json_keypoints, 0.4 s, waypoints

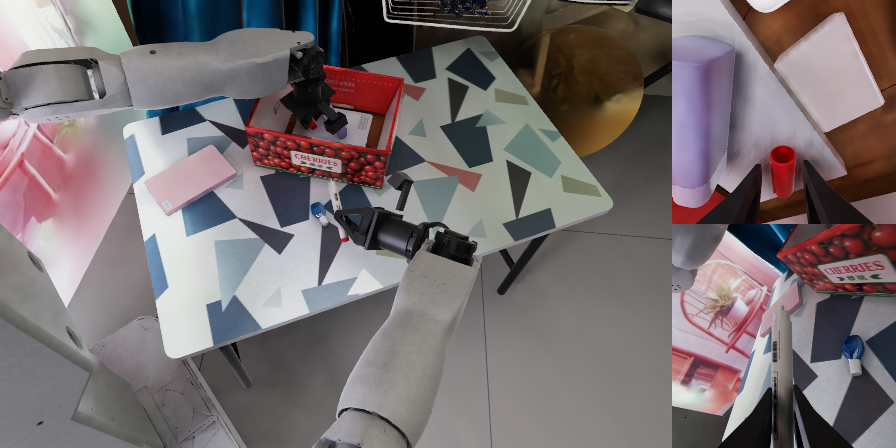R 559 -15 123, -32 91 -26, 66 2 -75, 14. L 693 277 32, 9 11 -99, -99 -8 -10, 29. Camera 261 -376 869, 32 41 -86, 79 -61 0
{"right": {"points": [597.3, -124.1, 153.5, 547.8, -14.9, 135.5, 570.4, -14.3, 109.7]}, "left": {"points": [682.4, 263.0, 150.3, 668.6, 274.8, 29.2, 717.5, 278.6, 34.0]}}

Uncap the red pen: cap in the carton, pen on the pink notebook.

{"right": {"points": [595.9, -122.9, 152.2, 550.8, -13.6, 129.3, 564.0, -13.2, 114.3]}, "left": {"points": [647.2, 254.4, 194.6, 651.5, 262.4, 72.4, 698.1, 273.9, 84.9]}}
